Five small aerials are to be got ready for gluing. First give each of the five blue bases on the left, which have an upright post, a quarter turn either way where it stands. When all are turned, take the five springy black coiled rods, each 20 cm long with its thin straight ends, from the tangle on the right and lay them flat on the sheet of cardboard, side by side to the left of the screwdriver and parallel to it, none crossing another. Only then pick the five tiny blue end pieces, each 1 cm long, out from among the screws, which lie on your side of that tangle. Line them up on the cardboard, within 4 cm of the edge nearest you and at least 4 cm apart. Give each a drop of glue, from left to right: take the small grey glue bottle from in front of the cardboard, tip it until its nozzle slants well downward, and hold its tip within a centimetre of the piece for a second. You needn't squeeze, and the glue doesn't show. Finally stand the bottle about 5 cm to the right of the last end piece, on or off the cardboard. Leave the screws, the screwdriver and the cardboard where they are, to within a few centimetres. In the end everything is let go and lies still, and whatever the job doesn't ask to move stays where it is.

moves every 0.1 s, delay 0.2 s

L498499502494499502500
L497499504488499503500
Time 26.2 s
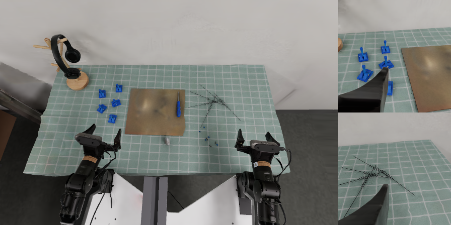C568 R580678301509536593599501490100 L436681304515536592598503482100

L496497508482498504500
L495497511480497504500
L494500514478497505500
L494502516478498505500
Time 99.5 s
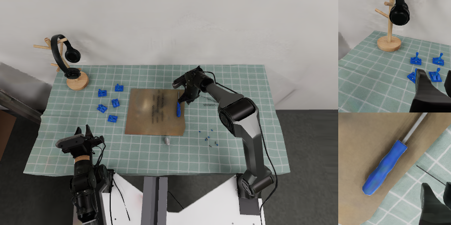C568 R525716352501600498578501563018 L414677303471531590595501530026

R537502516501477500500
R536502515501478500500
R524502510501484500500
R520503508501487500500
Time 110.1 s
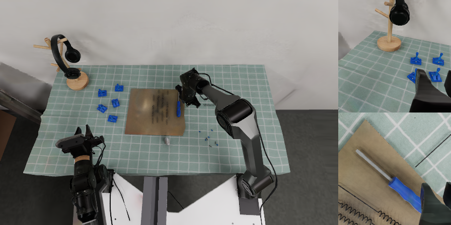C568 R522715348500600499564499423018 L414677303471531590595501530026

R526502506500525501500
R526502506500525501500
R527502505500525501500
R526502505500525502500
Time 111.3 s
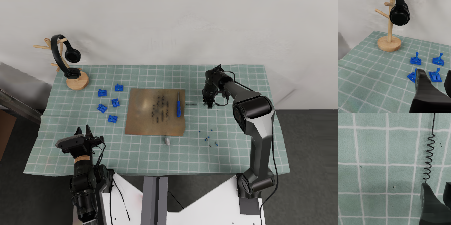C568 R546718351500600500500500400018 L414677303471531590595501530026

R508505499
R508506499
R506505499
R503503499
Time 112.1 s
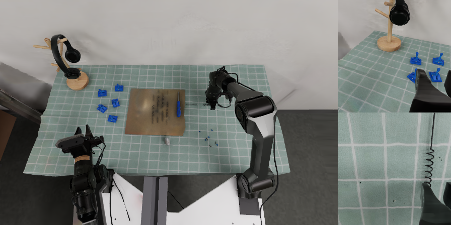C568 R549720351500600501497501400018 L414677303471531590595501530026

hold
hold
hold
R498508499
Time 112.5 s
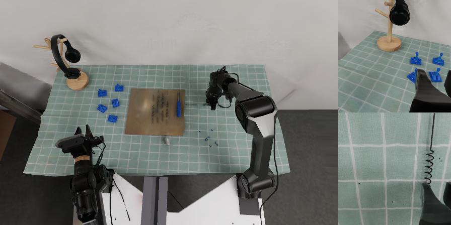C568 R549720351499600500498500400018 L414677303471531590595501530026

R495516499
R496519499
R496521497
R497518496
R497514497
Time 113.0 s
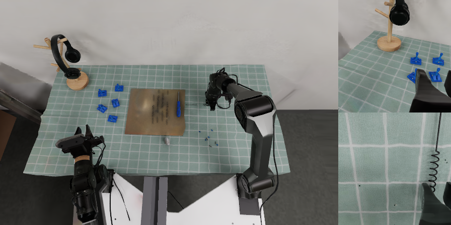C568 R549724351499600502498502400018 L414677303471531590595501530026

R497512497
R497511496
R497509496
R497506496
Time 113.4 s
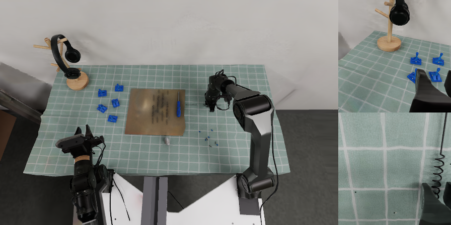C568 R549726351499600502498502400018 L414677303471531590595501530026

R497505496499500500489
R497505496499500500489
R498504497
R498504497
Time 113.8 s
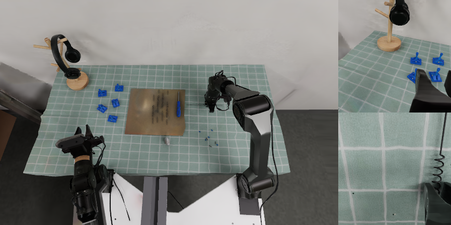C568 R549727351499600502498502400010 L414677303471531590595501530026

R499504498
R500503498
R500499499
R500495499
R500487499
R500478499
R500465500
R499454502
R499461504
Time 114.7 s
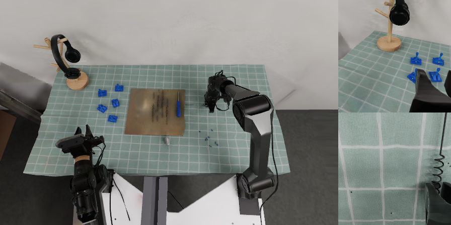C568 R548723350499600500498500400010 L414677303471531590595501530026

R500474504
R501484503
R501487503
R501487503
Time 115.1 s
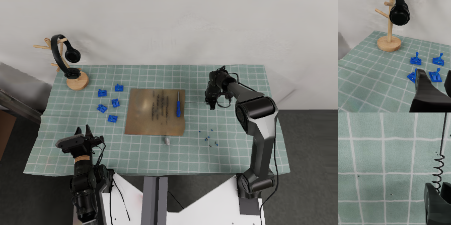C568 R548718350499600500498500400010 L414677303471531590595501530026

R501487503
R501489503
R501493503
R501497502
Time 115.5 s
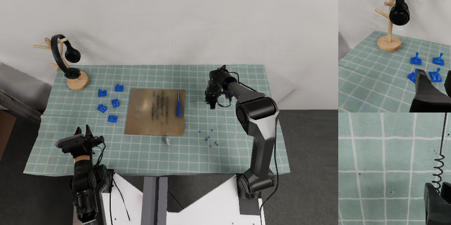C568 R547715350498600501498501400010 L414677303471531590595501530026

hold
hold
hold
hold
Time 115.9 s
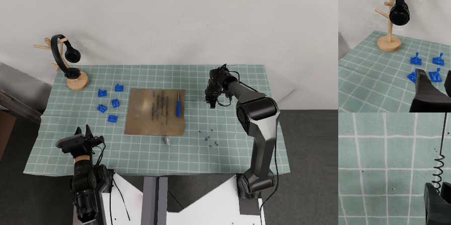C568 R548715351498600501498501400010 L414677303471531590595501530026

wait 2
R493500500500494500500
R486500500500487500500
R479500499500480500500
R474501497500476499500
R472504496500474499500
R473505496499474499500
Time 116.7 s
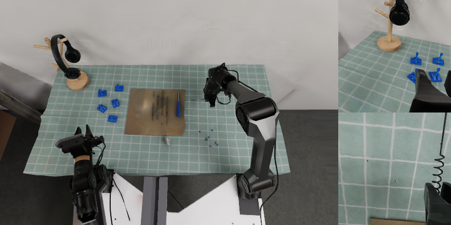C568 R543713352497600503512503401010 L414677303471531590595501530026

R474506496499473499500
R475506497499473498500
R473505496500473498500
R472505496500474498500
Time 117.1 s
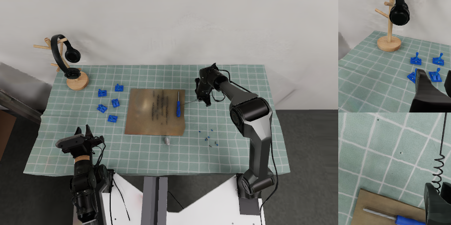C568 R534713353496600503539504408010 L414677303471531590595501530026

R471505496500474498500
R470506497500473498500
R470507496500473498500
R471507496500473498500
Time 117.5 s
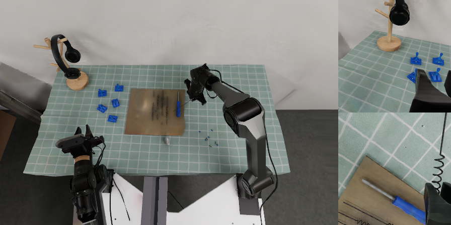C568 R524713353496600503562505422010 L414677303471531590595501530026

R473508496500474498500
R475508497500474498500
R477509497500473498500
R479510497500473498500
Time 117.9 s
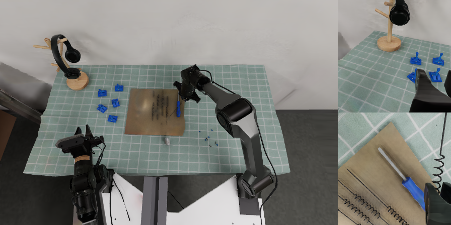C568 R515713353495600502581505441010 L414677303471531590595501530026

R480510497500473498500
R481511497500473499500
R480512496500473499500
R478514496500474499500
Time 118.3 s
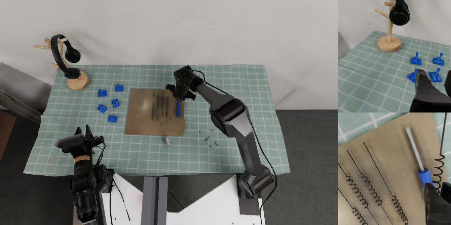C568 R508715354495600501594505466010 L414677303471531590595501530026

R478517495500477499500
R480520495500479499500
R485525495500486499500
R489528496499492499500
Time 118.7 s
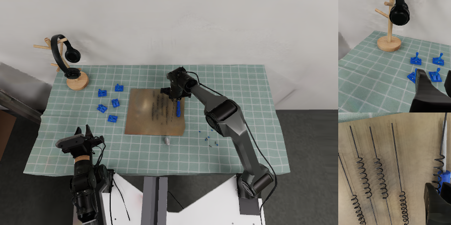C568 R502718354495600501599505490010 L414677303471531590595501530026

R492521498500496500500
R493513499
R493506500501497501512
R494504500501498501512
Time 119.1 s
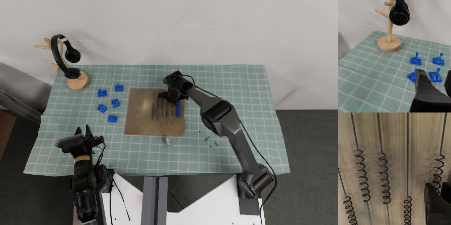C568 R501724353497600498600503495010 L414677303471531590595501530026

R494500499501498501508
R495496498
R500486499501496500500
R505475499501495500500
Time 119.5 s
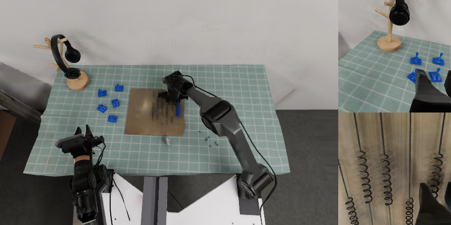C568 R501724353496600499600504495021 L414677303471531590595501530026

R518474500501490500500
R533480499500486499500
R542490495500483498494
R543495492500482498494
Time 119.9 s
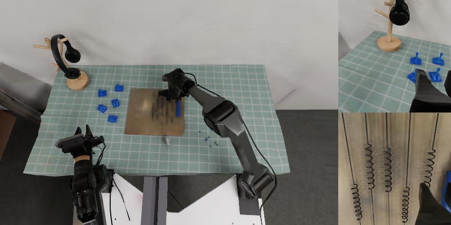C568 R504716352496600500600504505021 L414677303471531590595501530026

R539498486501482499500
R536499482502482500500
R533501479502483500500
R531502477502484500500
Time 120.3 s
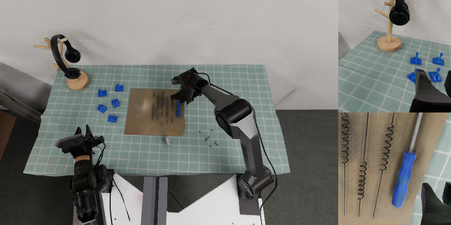C568 R519715346499600497597502524016 L414677303471531590595501530026

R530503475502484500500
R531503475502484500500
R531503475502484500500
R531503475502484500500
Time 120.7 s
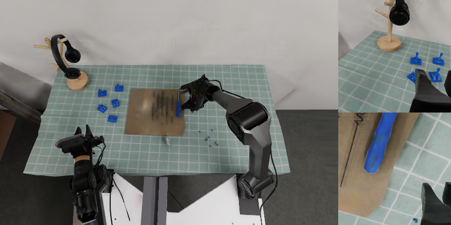C568 R529715337500600497591501541016 L414677303471531590595501530026

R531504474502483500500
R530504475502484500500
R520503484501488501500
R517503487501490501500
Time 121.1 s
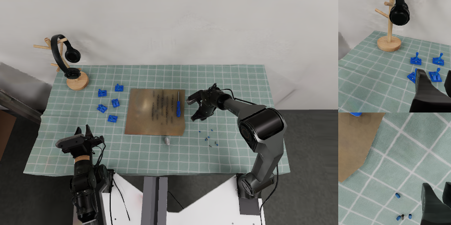C568 R540716327501600497583501556016 L414677303471531590595501530026

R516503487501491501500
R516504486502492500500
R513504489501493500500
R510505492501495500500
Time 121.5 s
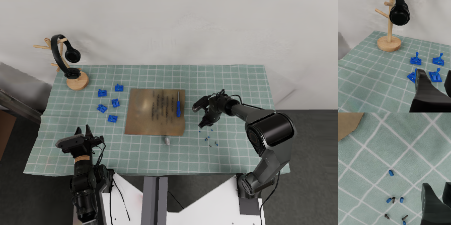C568 R545717321501600497576501565016 L414677303471531590595501530026

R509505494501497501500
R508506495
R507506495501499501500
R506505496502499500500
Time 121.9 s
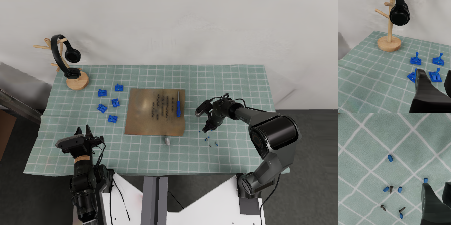C568 R548718318501600497574501568016 L414677303471531590595501530026

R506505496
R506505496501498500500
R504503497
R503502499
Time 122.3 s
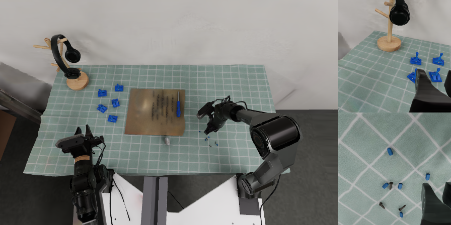C568 R549719317501600497573501568016 L414677303471531590595501530026

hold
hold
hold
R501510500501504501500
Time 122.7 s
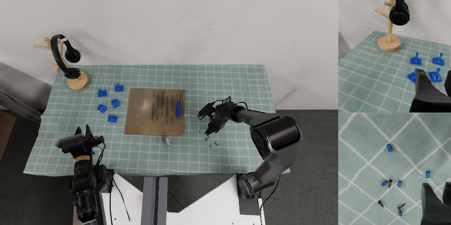C568 R550720316501600497572501569016 L414677303471531590595501530026

R500518500501508501500
R500521500501507500500
R500521499500505500500
R500516498
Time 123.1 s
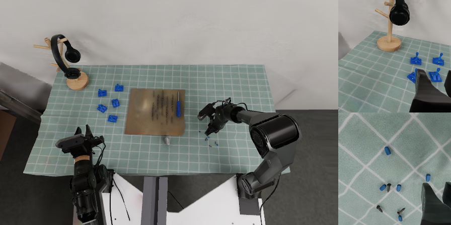C568 R550723317500600499575500566016 L414677303471531590595501530026

R500512498
R500510497
R500509496
R500507496
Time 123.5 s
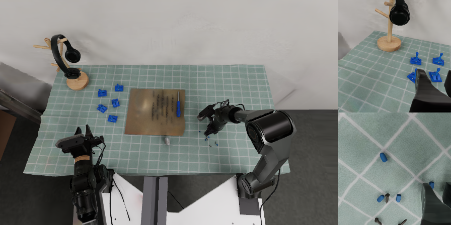C568 R550726317500600500576500565016 L414677303471531590595501530026

R499504497
R499503498499501500489
R499503497499501500489
R499503497
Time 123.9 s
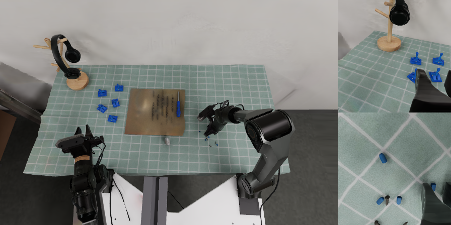C568 R550727317500600500577500564008 L414677303471531590595501530026

R499503498
R499503498
R499503498
R499499498
R500495498
R500483498
R500471499
R500474499
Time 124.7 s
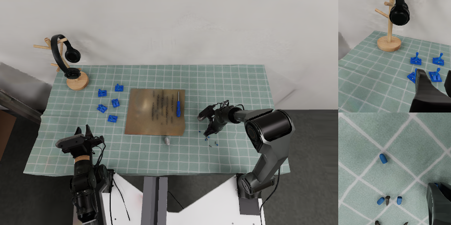C568 R550726317500600500577500564004 L414677303471531590595501530026

R500484501
R501492501
R501494502
R500494503
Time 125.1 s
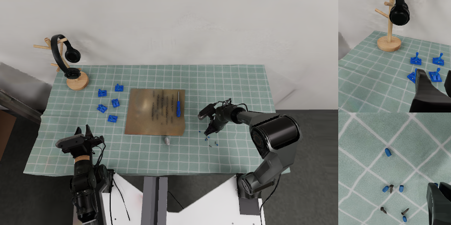C568 R550721316499600499577501563004 L414677303471531590595501530026

R500494503
R500496502
R501498501
hold
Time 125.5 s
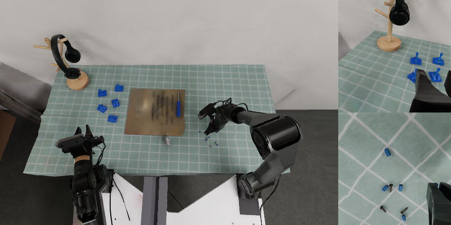C568 R550720317500600499577501564004 L414677303471531590595501530026

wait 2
R488499501500502501500
R475497501499505501500
R463497501499507502500
R458499499499508503500
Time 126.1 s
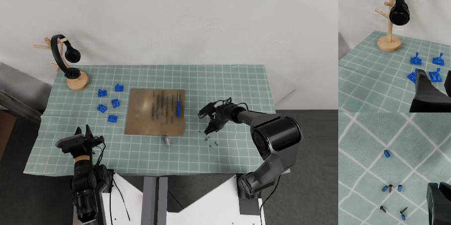C568 R547719318499600500579501562004 L414677303471531590595501530026

R457500498498509503500
R457501497498510503500
R456501497498510503500
R456501497498510503500
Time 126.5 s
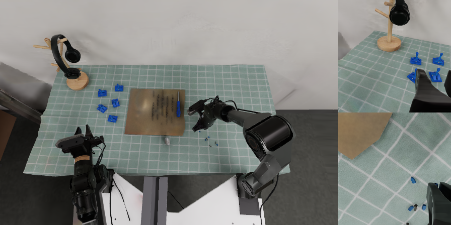C568 R533717319496600501583503556004 L414677303471531590595501530026

R456501497498510503500
R457501497497510503500
R457501496497510503500
R456501496498509502500
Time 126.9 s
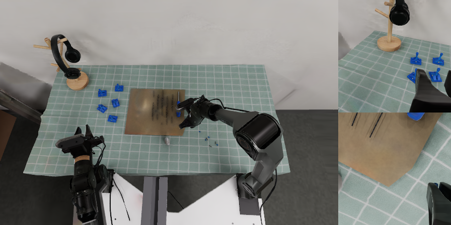C568 R519716321493600502588506547004 L414677303471531590595501530026

R456502496498509502500
R456502495498509502500
R458503495498509502500
R458503494498509502500
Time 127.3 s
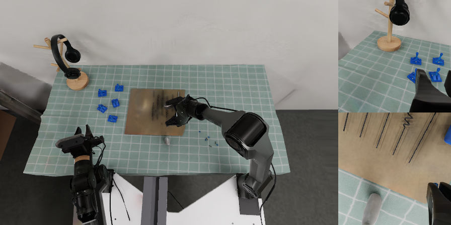C568 R504715321489599502592509537004 L414677303471531590595501530026

R458504494498509502500
R458504493499509502500
R458504492499509502500
R458505492499509502500
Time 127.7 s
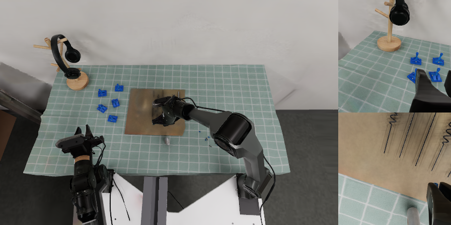C568 R489715321486599503595513527004 L414677303471531590595501530026

R458505491499508502500
R458506490499508502500
R458506490499508502500
R458506490499509502500
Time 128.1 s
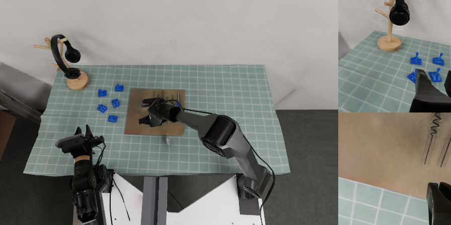C568 R474715320483598505597516517004 L414677303471531590595501530026

R459505490499509502500
R459506490499508502500
R459507490499508501500
R459509490499507501500
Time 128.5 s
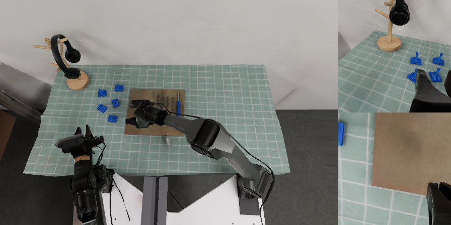C568 R460716319479598507598520507004 L414677303471531590595501530026

R466515491499507501500
R472521491499506500500
R484523493499503499500
R494523495
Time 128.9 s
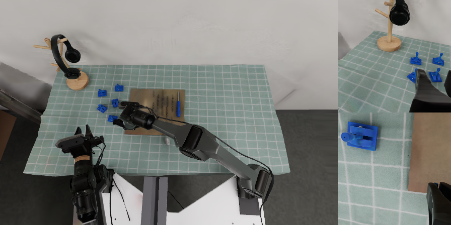C568 R447719317478597508597522499004 L414677303471531590595501530026

R499519496
R499515498
R498510499
R498508499
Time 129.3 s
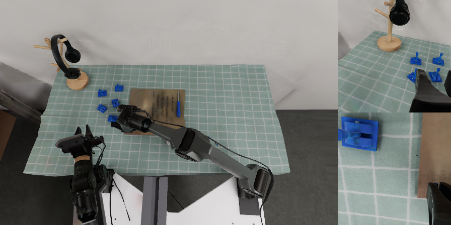C568 R446724316480598508598521497004 L414677303471531590595501530026

R498507498500500501511
R498507498500500501511
R498502498500499500507
R497495498
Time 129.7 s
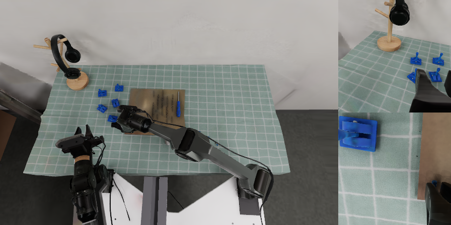C568 R446725316480598508598520497014 L414677303471531590595501530026

R505486499500498500500
R514480500500497499500
R525482501500491498500
R531485504501487498500
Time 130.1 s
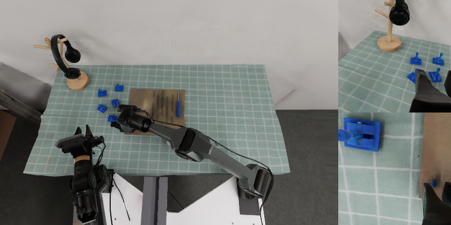C568 R448722315481598507598520498014 L414677303471531590595501530026

R535492508502485499500
R537497509501484499500
R537499508501483499500
R537499508501483498500
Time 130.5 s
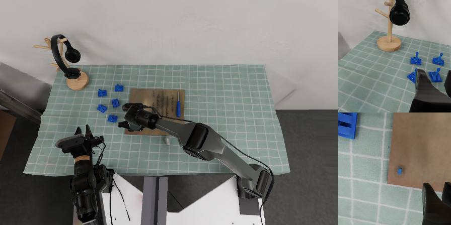C568 R460718316484599505598516513014 L414677303471531590595501530026

R537498507501484498500
R537498507501484499500
R538498507501484499500
R538498507502483499500
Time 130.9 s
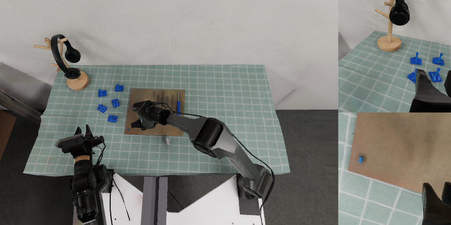C568 R473717318487599502594512531014 L414677303471531590595501530026

R538499507502483498500
R538499506501483498500
R538499505501484498500
R539500503501484498500
